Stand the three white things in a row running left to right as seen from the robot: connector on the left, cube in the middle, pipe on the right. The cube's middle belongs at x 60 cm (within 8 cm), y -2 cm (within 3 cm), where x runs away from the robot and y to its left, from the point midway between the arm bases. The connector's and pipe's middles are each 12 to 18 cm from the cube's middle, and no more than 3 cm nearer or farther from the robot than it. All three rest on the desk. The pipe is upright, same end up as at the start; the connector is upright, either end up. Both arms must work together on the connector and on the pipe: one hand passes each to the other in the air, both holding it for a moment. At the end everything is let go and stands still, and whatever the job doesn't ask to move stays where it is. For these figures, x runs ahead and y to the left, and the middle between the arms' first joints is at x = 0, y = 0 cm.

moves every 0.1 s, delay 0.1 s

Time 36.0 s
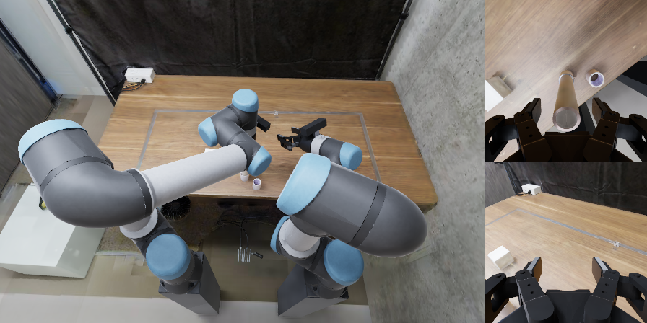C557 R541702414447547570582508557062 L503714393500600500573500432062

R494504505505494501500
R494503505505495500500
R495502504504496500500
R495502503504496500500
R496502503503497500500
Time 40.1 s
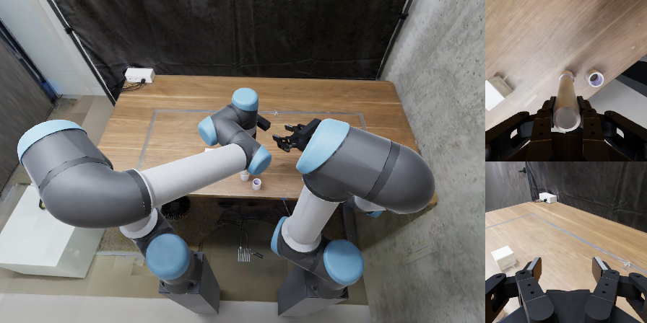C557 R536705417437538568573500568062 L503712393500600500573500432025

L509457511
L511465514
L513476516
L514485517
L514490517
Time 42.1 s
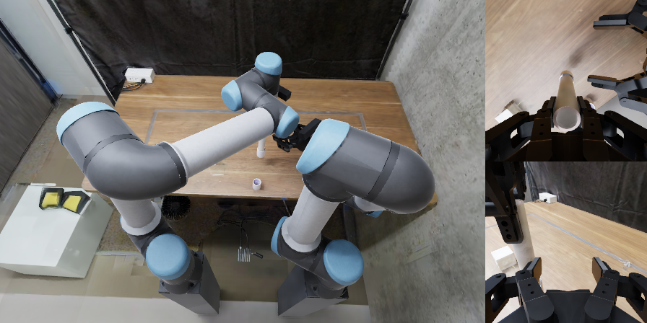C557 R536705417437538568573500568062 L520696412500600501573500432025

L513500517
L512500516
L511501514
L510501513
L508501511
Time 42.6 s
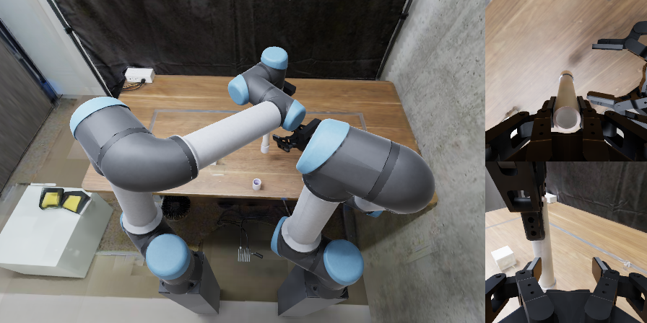C557 R536705417437538568573500568062 L524695417500600501573500432025

L507501510
L506501510
L506502509
L505502508
L505502507
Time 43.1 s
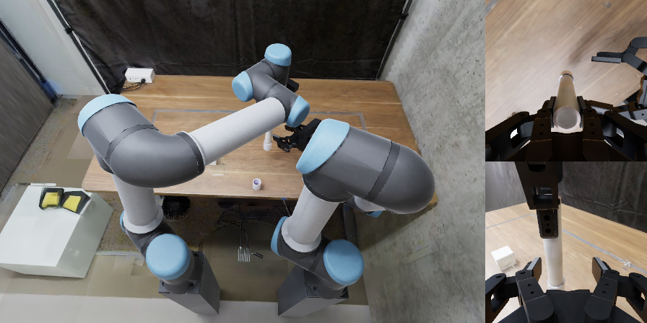C557 R536705417437538568573500568062 L527695420500600501573500432025

L504502507
L503502506
L503502506
L502502505
L502502505
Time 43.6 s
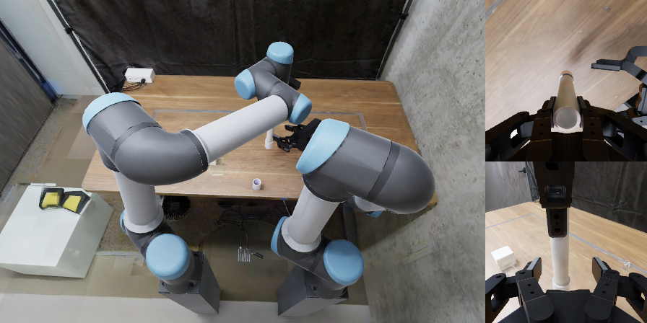C557 R536705417437538568573500568062 L528694421500600501573500432025

L502502504
L502503504
L502503504
L502503504
L502502504
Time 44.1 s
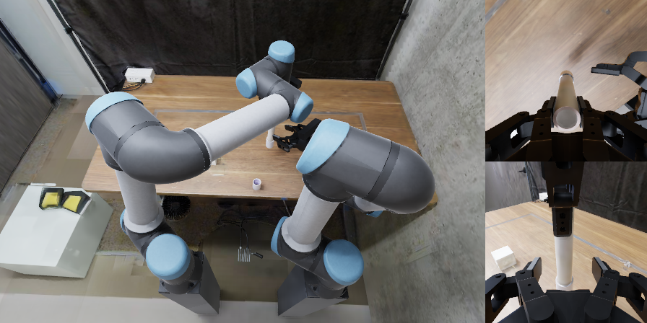C557 R536705417437538568573500568062 L529694422500600501573500432025

L501502504
L501502504
L501502504
L501503504
L501503503
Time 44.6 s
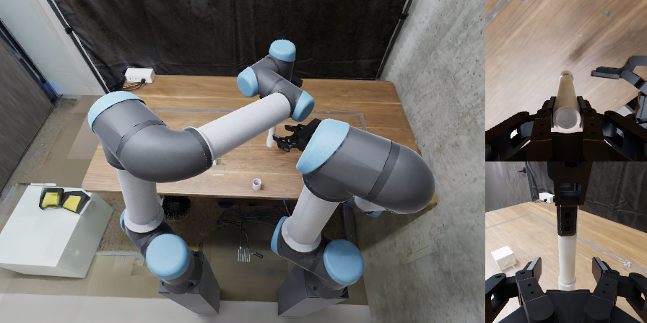C557 R536705417437538568573500568062 L530694423500600501573500432025

L500503502
L500503501
L499503501
L499503501
L499502501
hold
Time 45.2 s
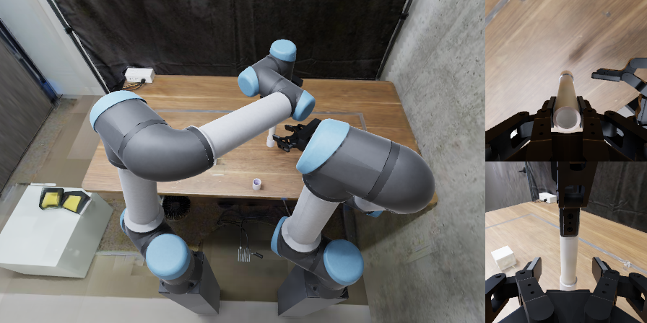C557 R536705417437538568573500568062 L530695424500600500573500432025

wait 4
R497502503
R495503506
R493505509
R492506510
R491506510
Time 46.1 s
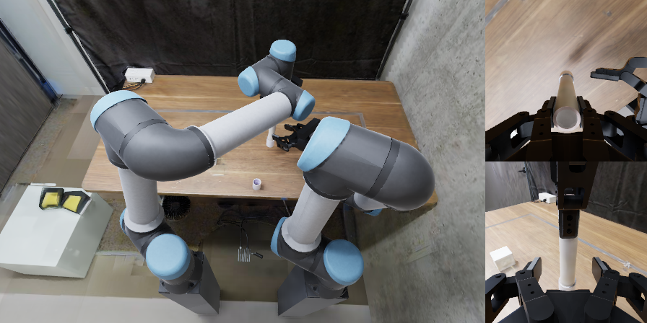C557 R536705419437538568573500568062 L530695424500600500573500432025

R491506509
R491506508
R492506508
R493505507
R493505507
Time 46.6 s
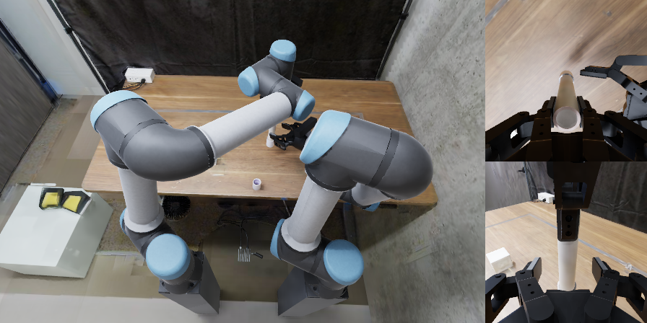C557 R534706421437538568573499568062 L530695424500600500573500432025

R494505506
R494504505
R495504505
R495504504
R495504504
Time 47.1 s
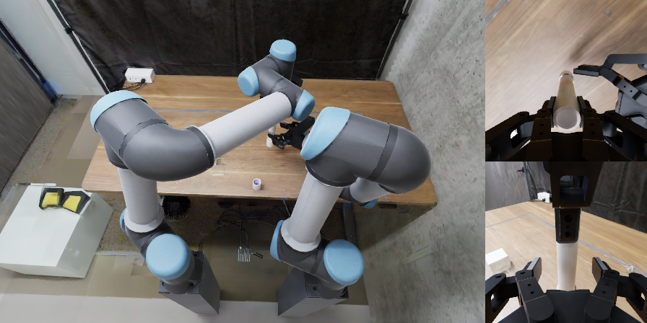C557 R532707423437538568573499568062 L530695424500600500573500432025

R496503503
R496503503
R496503503
R496503503
R496503503
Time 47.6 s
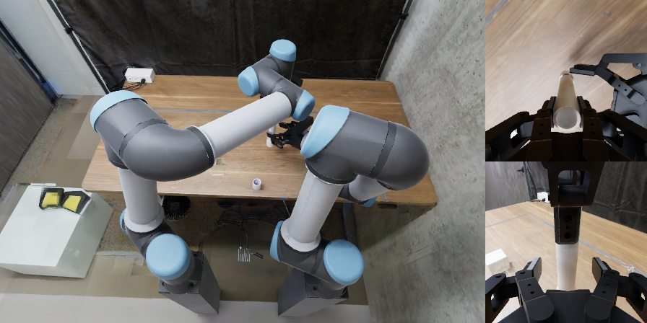C557 R531708424437538568573499568062 L530695424500600500573500432025

R496503503
R496503503
R496503503
R496503503
R496503503
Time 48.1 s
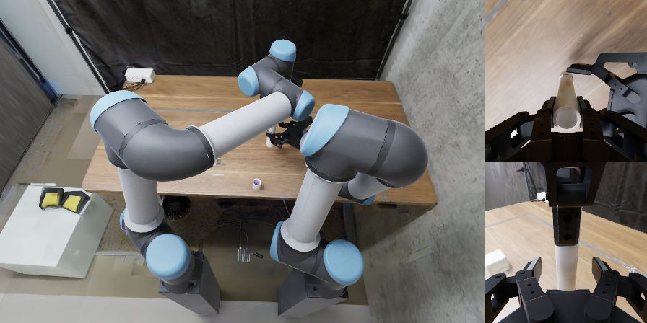C557 R531708425437538568573499568062 L530695424500600500573500432025

R497503502
R497503501
R498502500499499501460
R498502500499499501460
R498502500500499501460
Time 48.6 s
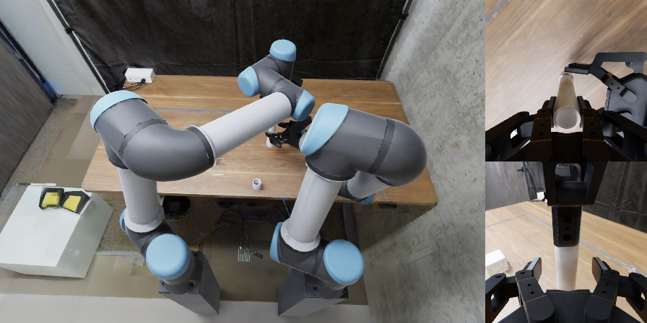C557 R530709426437538568573500568062 L530695424500600500573500432025

R499501500
R499501500500500500460
R499501500500500500461
R499501500499500500475
R499501500499500500475
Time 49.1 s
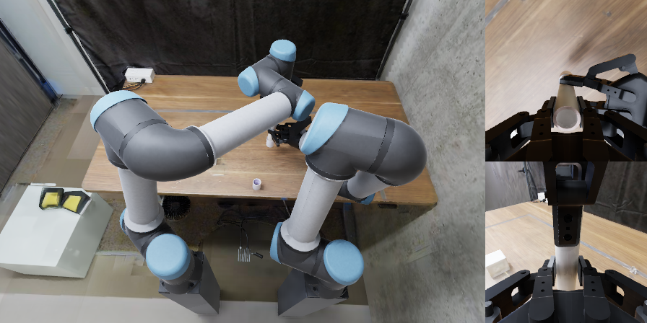C557 R530709426437537568573500568025 L530695424500600500573500432025

R499501500499500500475
hold
hold
hold
hold
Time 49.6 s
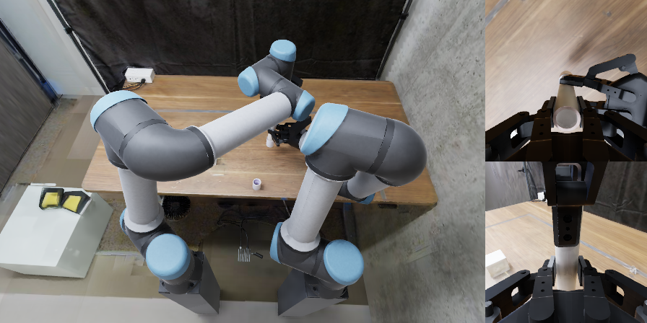C557 R530709426437538568573500568025 L530695424500600500573500432025

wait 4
L500500500499500500527
L500500500499500500527
L500500500499500500527
L501500500500500500527
L501500500500500500519
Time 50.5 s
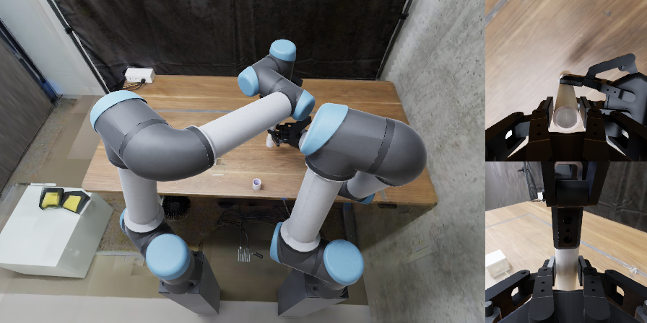C557 R530709426437538568573500568025 L530695424500600500573500432041

L500501500500500500505
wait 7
L500494500
L500488500
L500484500
L499480499500500500530
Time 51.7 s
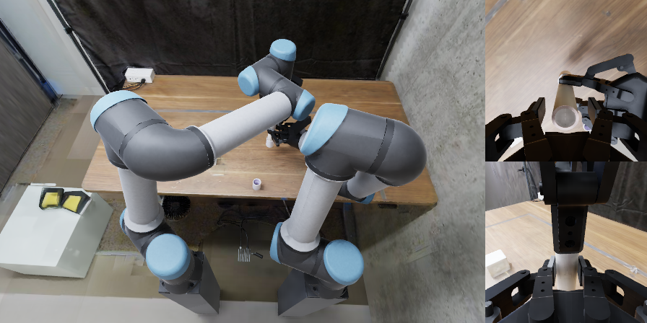C557 R530709426437538567573500568025 L530694424500600500573500432052

L497477498500499500530
L495475497500499500530
L494474497500498500529
L494476497500498500515
L491484495501497500500
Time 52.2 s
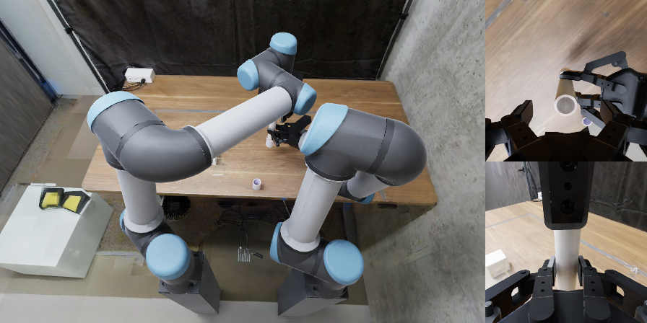C557 R530709426437538567573500568025 L530689423499600499574500432082

L488492493501496499500
L484498491501495499500
L482503490500494499500
L481506490500494500500
L480508489500494500500
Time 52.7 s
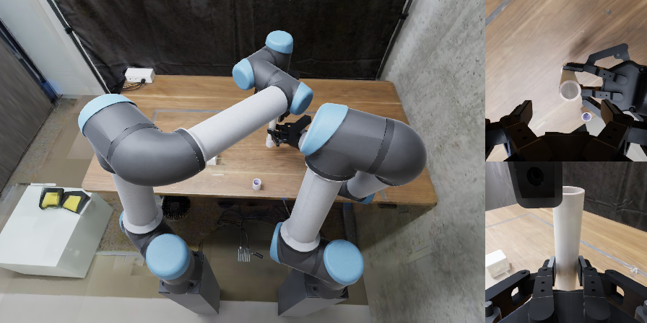C557 R530709426437538567573500568025 L526687421500600500576500435082

L485506492500495500500
L485507492500495500500
L485508492500495500500
L484510491500495500500
L483511490501495500500
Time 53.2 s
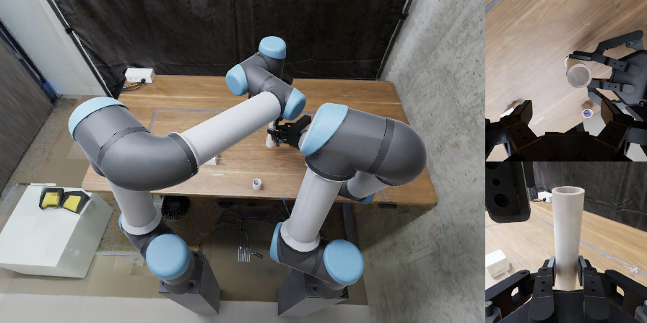C557 R530709426437538567573500568025 L521690419499600499580500440082

L483512490501494500500
L482512490501494500500
L482512490500494499500
L482512491500495499500
L482512491500495499500
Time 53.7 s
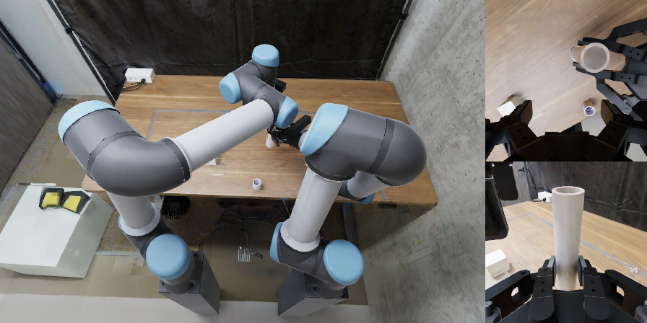C557 R530709426437538567573500568025 L516694416499600500583500444082

R501501500 L483512490500495500500
L483512490500494500500
L483512490500494500500
R501501501 L482513490501494500500
L482513490501494500500
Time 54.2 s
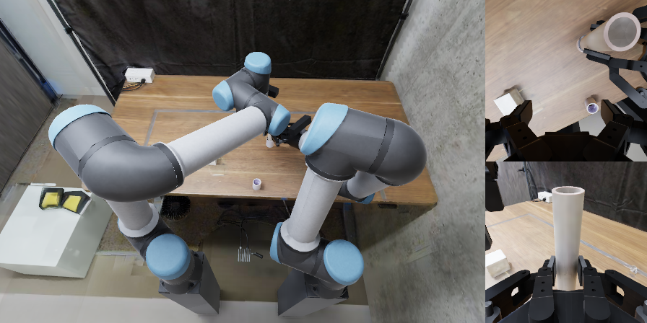C557 R530709426437538567573500568025 L511698413500600499586500449082

R501500501 L482513490501494500500
R501500501 L483512490500494500500
R504501502 L482512492500494500500
R507502504 L482513494500494500500
R510503505 L481513495500494500500
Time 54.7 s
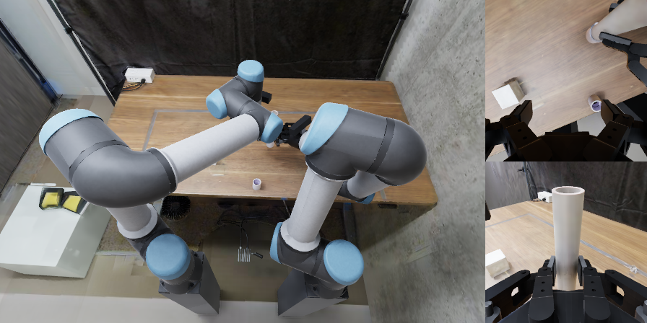C557 R530709426437538567573500568025 L506702410499600499589500454082

R512504506 L481513496500494499500
R513505507 L480514496501494499500
R514505507 L480514497501494499500
R514505507 L480514497501494500500
R512504506 L483511497500495500500
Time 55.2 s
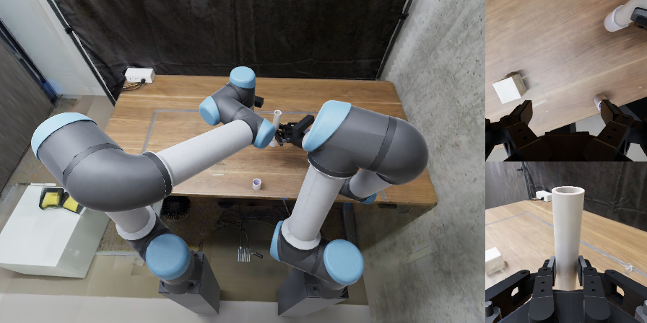C557 R534711427437538567573500568025 L500707409500600500591500459082

R514505507 L484511499500495500500
R515505508 L483511502500495500500
R518506509 L483512504500495500500
R520507510 L482512505500495500500
R521507510 L481513506500494500500
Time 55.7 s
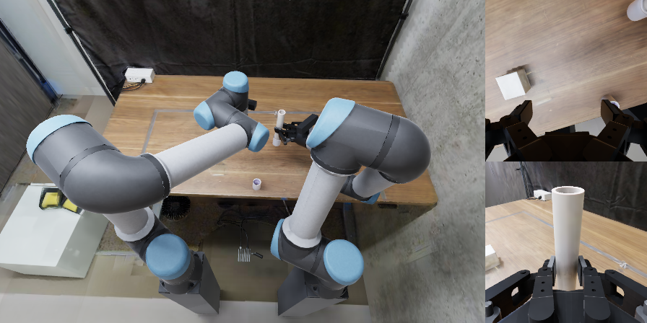C557 R538712430437538567573500568025 L495711409500600500593500464082

R521507511 L481514506500494500500
R521507511 L481515506500494500500
R520507510 L481515506500494500500
R519508510 L481515506500495500500
R518509509 L481515506500495500500
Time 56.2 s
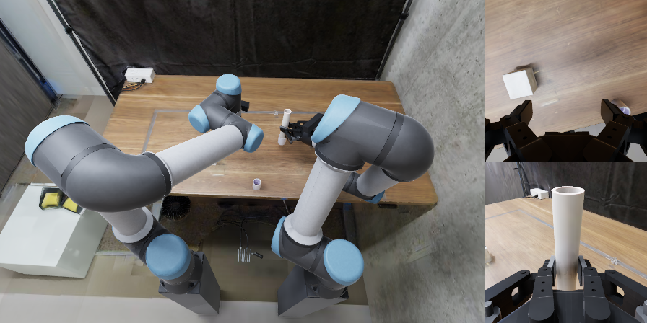C557 R544714432437538567573500568025 L490715410500600500595500469082

R517510509 L481515506500495500500
R517511509 L481515506500494500500
R517511508 L481515506500494500500
R517512508 L481515507500494500500
R516512508 L481515507500494500500
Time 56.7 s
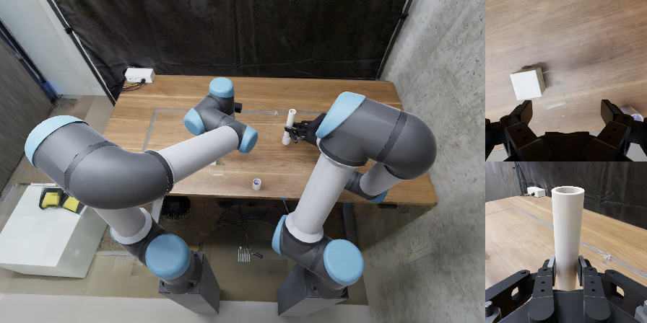C557 R549717435437538567573500568025 L484719412500600500597500475082

R516511508 L481515507500495500500
R512511506 L481515507500495500500
R509511505 L481515506500495500500
R507511504 L482514506500495500500
R505511503 L483513506500495500500
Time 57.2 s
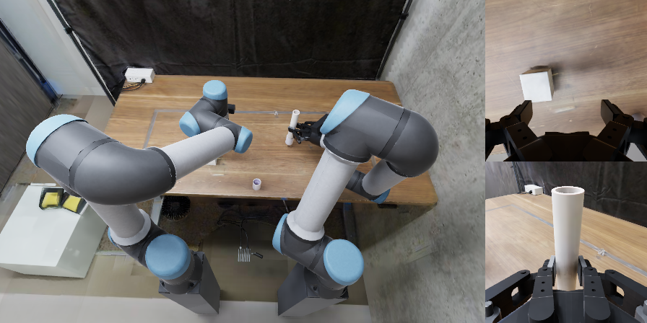C557 R553721437437538567573500568025 L479723414500600500598500480082

R504510502 L484513506500495500500
R503510502 L485512505500495500500
R503509501 L486511505499496500500
R502508501 L488510504499496500500
R502507501 L489509504499497500500
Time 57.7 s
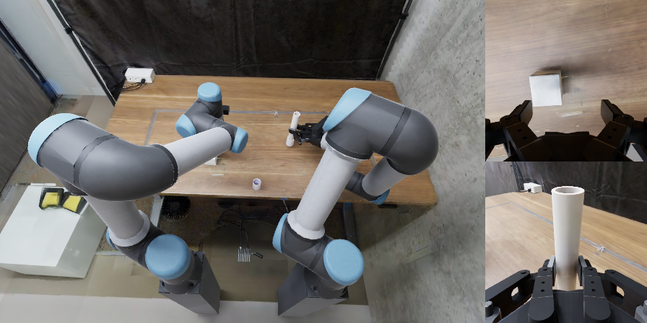C557 R554724437437538567573500568025 L474727416500600500599500485082

R502506501 L490508503500497500500
R502505501 L491507503
R502504501 L492506503
R501503501 L493506502500498500500
R501503501 L494505502
